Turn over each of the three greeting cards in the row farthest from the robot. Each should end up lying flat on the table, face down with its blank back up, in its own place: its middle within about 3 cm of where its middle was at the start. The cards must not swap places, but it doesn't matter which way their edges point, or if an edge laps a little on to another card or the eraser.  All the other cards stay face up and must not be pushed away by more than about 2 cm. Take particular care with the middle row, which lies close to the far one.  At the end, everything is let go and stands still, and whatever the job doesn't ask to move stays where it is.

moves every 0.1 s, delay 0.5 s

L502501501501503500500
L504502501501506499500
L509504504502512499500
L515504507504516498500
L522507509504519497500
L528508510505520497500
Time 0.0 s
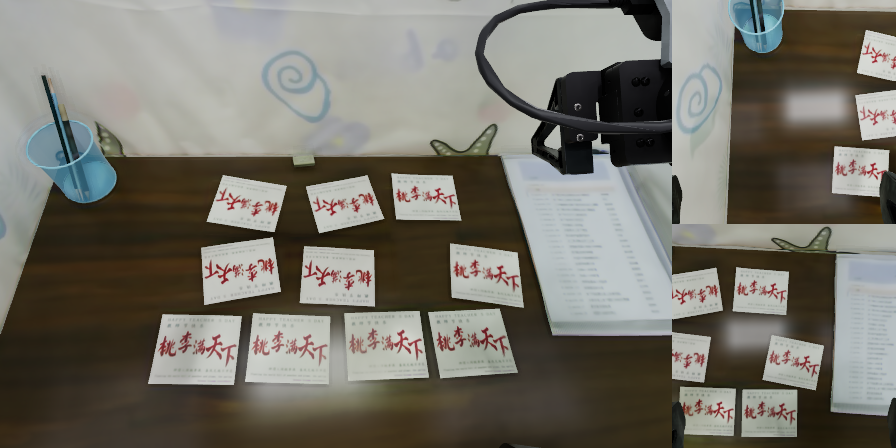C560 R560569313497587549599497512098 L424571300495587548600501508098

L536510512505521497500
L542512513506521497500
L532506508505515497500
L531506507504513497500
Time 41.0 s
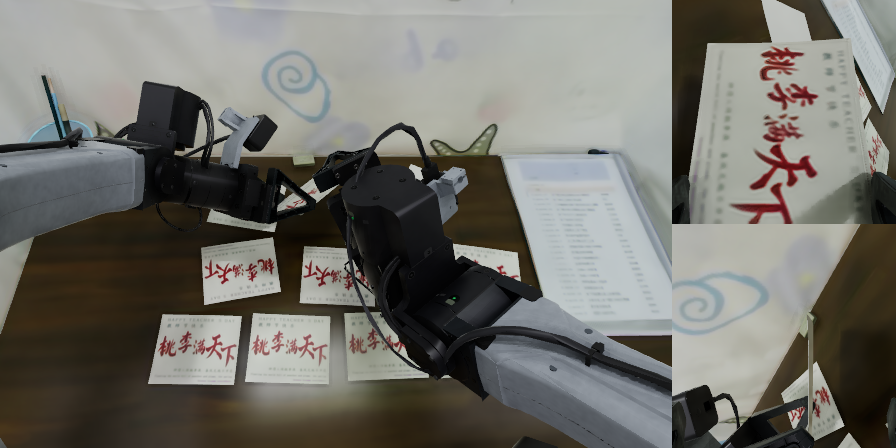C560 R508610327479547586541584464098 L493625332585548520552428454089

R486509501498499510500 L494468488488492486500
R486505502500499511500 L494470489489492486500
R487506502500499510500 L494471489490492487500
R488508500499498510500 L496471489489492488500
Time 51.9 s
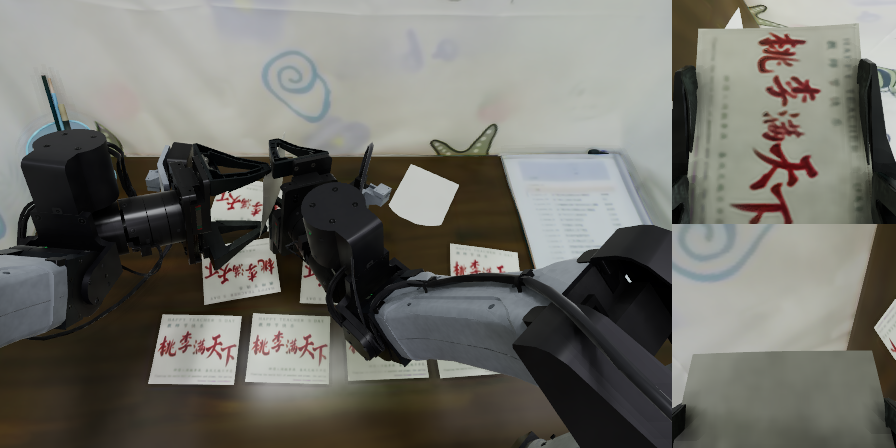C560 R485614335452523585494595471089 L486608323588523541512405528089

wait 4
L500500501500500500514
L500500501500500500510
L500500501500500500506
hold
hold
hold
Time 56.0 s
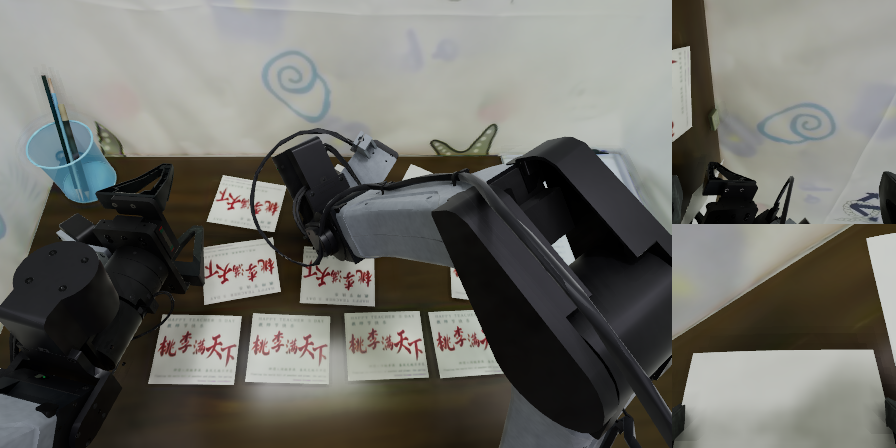C560 R516644347526566570588513455089 L460611323518523596486404526098

R499496509505502496500
R498497509505502497500
R497497508504502498500
R496497507503501499500
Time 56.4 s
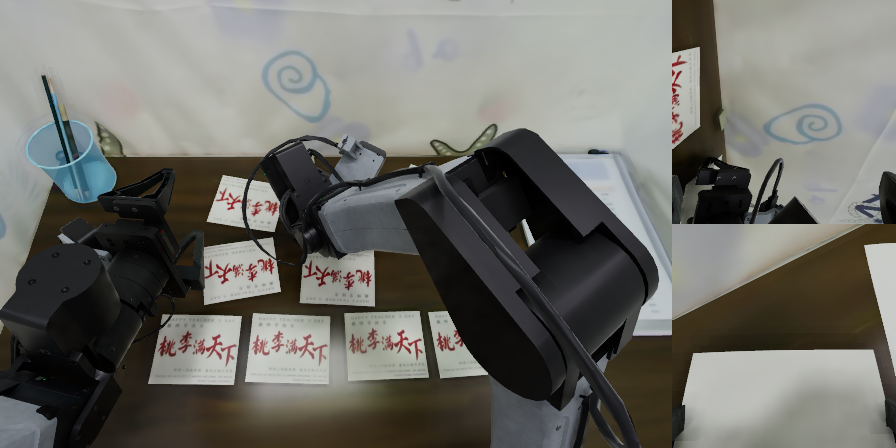C560 R516646348534564569589501455089 L460612323518525595486405527098

R496497507503501499500
R496497507503501499500
R496497507503501499500
R496497506503501499500
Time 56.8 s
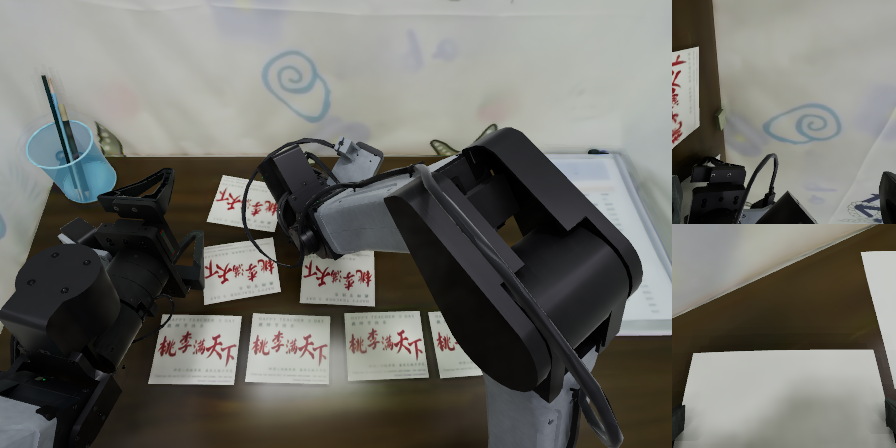C560 R517646349536562570589499455089 L460612323518524595486405527098

R496497505
R497497503
R498497502
R500497501
R500497501
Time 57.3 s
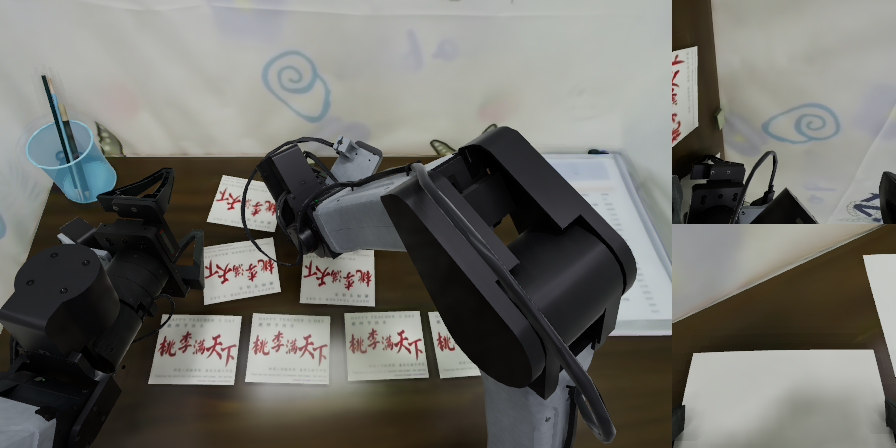C560 R517646350537561570589499454089 L460611322518524595486405527098

R500497501
R500498501
R500498501
R500498501
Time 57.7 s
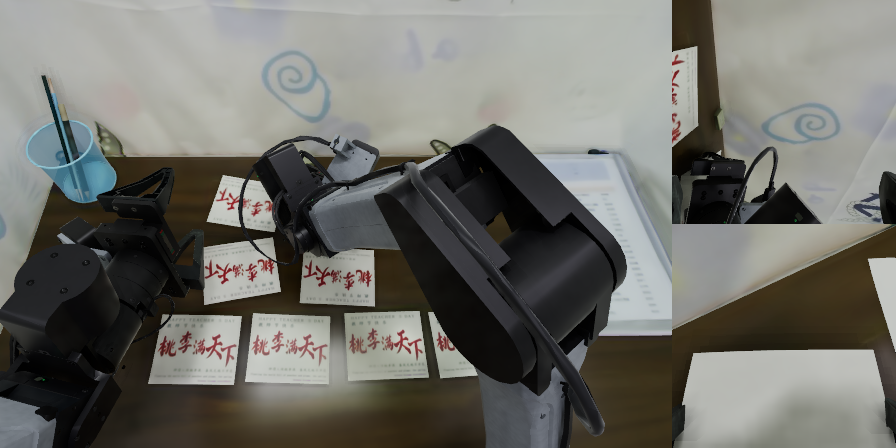C560 R516646350538560571589499454089 L460611322518524595486405527098

R499498501
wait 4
R500500500500500501514
R500500500500500501510
R500500500500500500506
hold
hold
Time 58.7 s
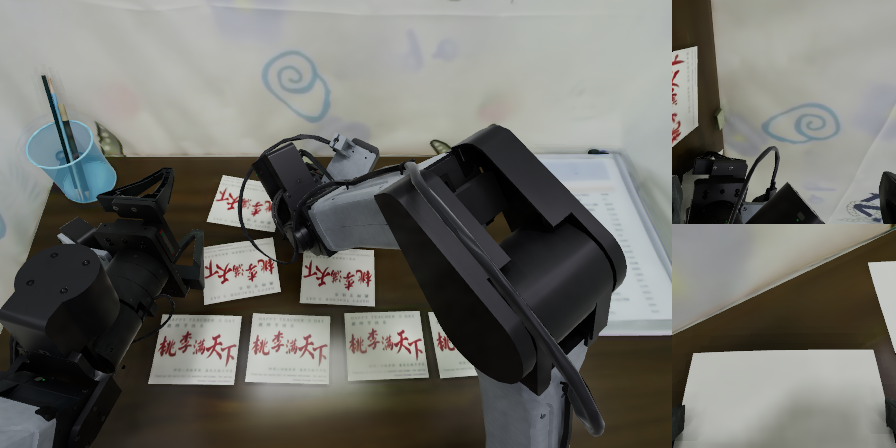C560 R516646350538559571589499454089 L460611322518524595486405527098

hold
R499491501502500502500
R498483503504500503500
R498481502503498503500
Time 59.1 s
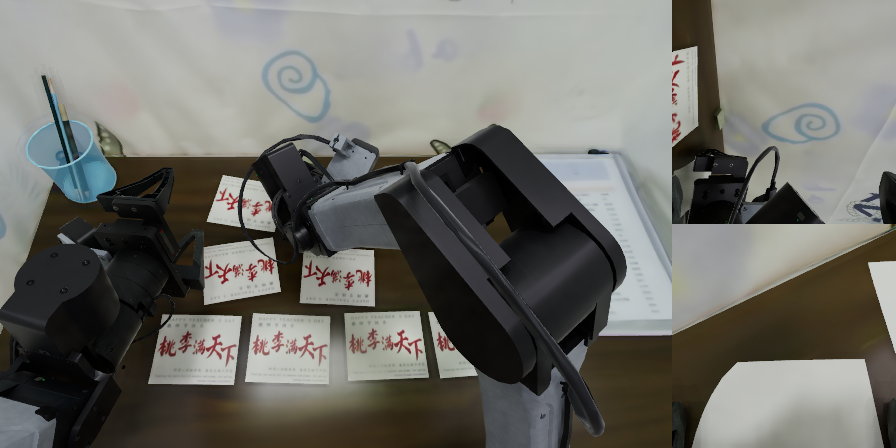C560 R516646350538559571589499454098 L460611322518524595486405527098

R498479501503496502500
R496478498501488501500
R495481493498481499500
R492486487495475496500
R487490486493471495500
R484495486493470494500
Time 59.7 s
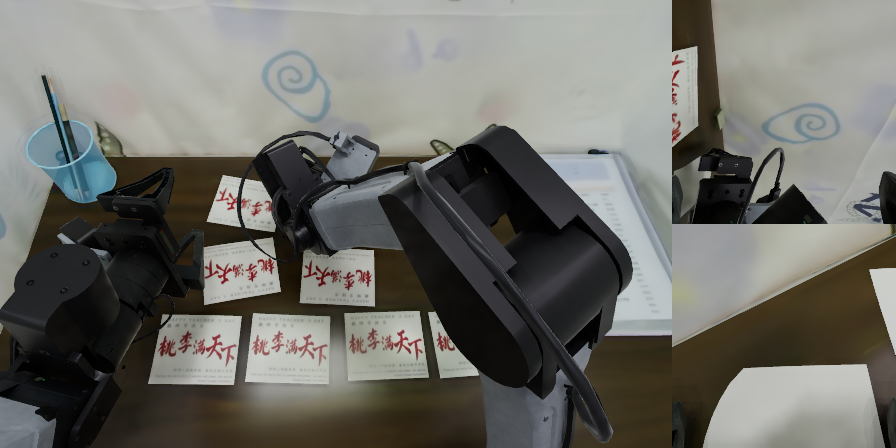C560 R515642352536557574589503454098 L460611322518524595486405527098

R482497486493469494500
R481499486493469494500
R480500486494469495500
R479501487495469496500
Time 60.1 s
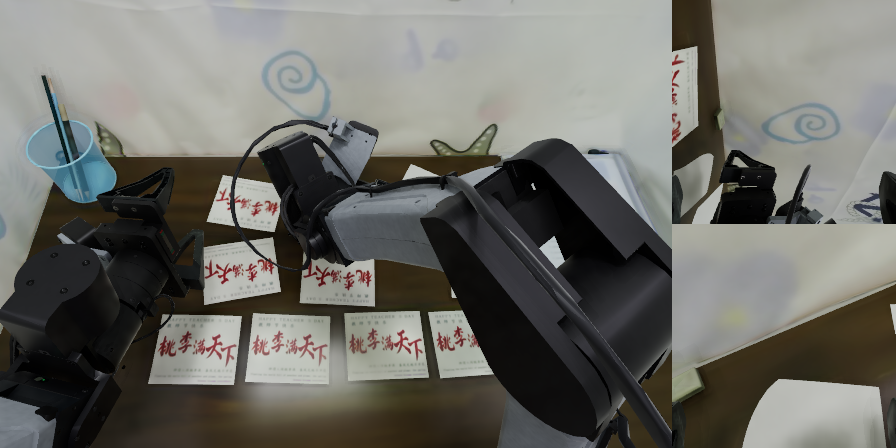C560 R511634351520556580596505472098 L460611322518524595486405527098

R478503486495468496500
R478504486495468496500
R477504485496468496500
R476504485496468497500
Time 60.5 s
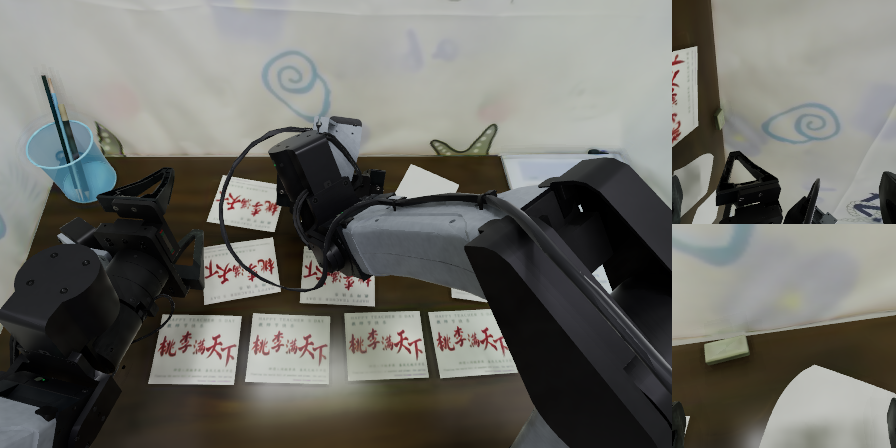C560 R505632349500558581600500500098 L460611322518524595486405527098

R476504485496467497500
R476505486497467498500
R475505488497467498500
R473506490497467499500
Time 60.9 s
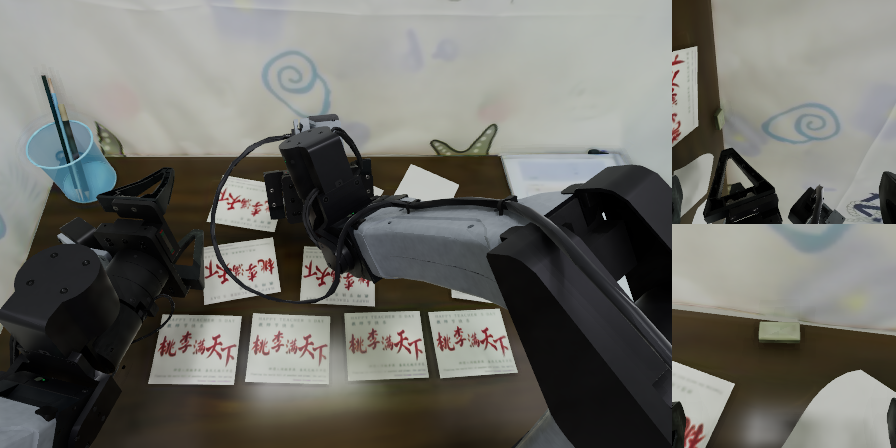C560 R498632347480562576596497528098 L460611322518524595486405527098

R472509491497467499500
R475514491496467499500
R477515491496467499500
R484509493497475500500
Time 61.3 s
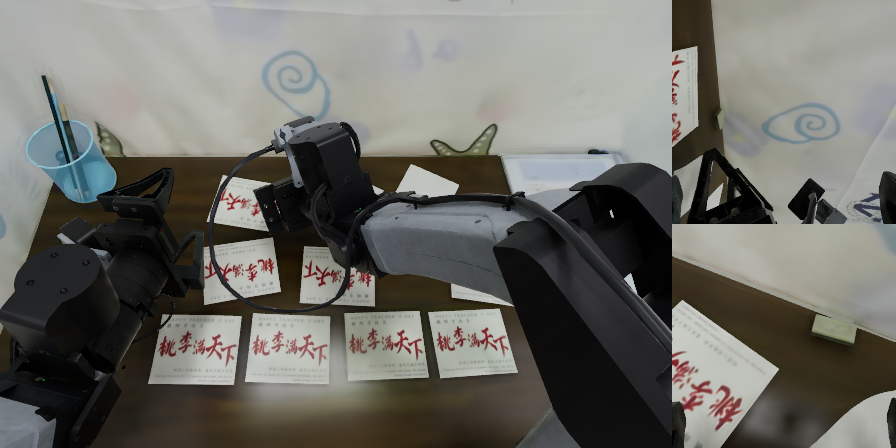C560 R493633345464564568586495550098 L460611322518524595486405527098

R486508493498475501500
R488508494498476501500
R491509495498478501500
R493509495498478501500
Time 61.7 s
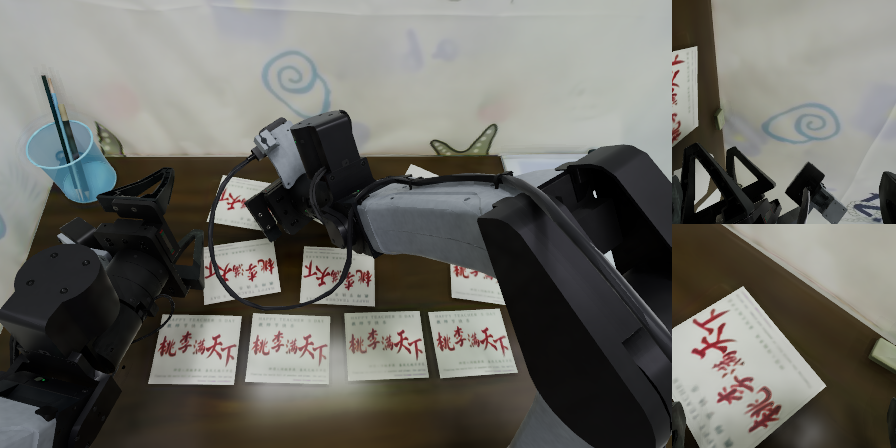C560 R485637344447568551566495575098 L460611322518524595486405527098

R493507495498476501500
R494506497498478502500
R494505496499476503500
R495505496498474503500
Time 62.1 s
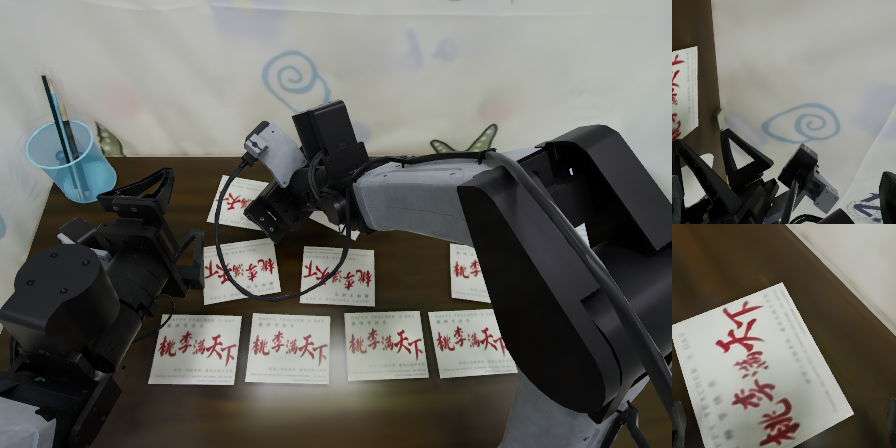C560 R482639344440570539550495586098 L460611322518524595486405527098

R496503496499478503500
R496501497501484505500
R496499495500489505500
R497500494498493504500
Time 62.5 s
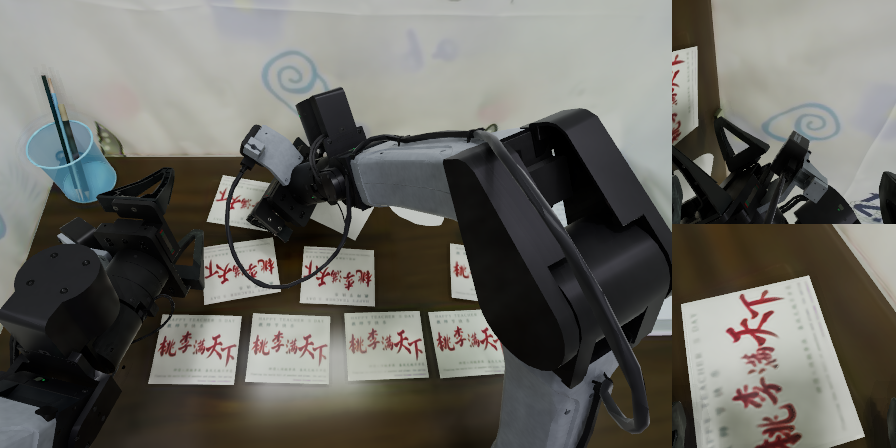C560 R481642345436573525533497594098 L460611322518524595486405527098

R499501495497495504500
R500502495497496504500
R500502496497497503500
R500501497498498502500
